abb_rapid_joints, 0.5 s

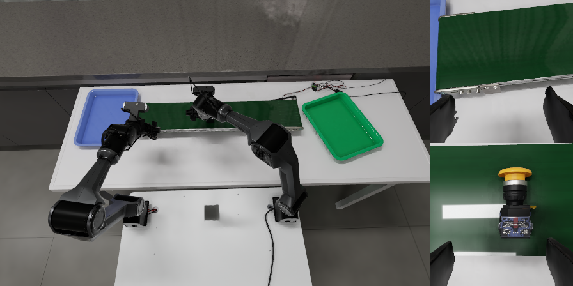R joints 48 115 -95 -17 60 55, 356 15 135, 38 2 -93, 1 -100 -2, 75. L joints -8 65 -40 2 32 -4, 287 240 182, 61 -5 -79, -11 -99 -2, 69. Camera -189 -20 946, 46 0 -89, -3 -100 -1
T_ROB_R: MoveAbsJ [48.0,115.5,-94.7,-17.1,59.8,55.2], vmax, fine, tool0;
T_ROB_R: g_MoveTo 74.7;
T_ROB_L: MoveAbsJ [-7.9,64.8,-39.5,2.1,32.0,-4.0], vmax, fine, tool0;
T_ROB_L: g_MoveTo 68.5;

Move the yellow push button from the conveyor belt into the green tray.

T_ROB_R: MoveAbsJ [47.8,112.3,-96.5,-19.2,63.9,55.3], vmax, fine, tool0;
T_ROB_R: g_MoveTo 73.9;
T_ROB_L: MoveAbsJ [-8.0,66.0,-39.7,2.0,30.8,-5.2], vmax, fine, tool0;
T_ROB_L: g_MoveTo 70.3;
